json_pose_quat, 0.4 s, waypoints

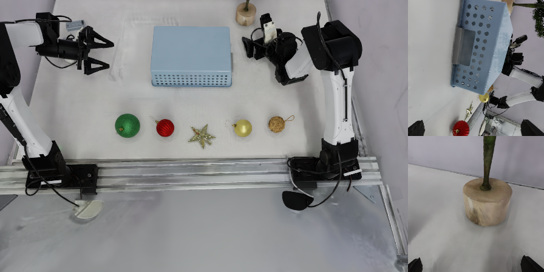R 523 -235 30, 88 41 -25, 42 -91 0, 92. L 380 276 113, 13 -90 -42, 18 -39 90, 91. Camera -222 -19 876, 38 -1 -93, -3 -100 0
{"right": {"position": [0.523, -0.235, 0.030], "rotation": [0.133, -0.771, -0.168, -0.599], "gripper": 0.092}, "left": {"position": [0.380, 0.276, 0.113], "rotation": [0.540, 0.835, 0.110, 0.005], "gripper": 0.091}}

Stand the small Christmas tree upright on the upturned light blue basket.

{"right": {"position": [0.536, -0.245, 0.050], "rotation": [0.115, -0.753, -0.129, -0.635]}, "left": {"position": [0.380, 0.275, 0.114], "rotation": [0.541, 0.834, 0.110, 0.005], "gripper": 0.092}}
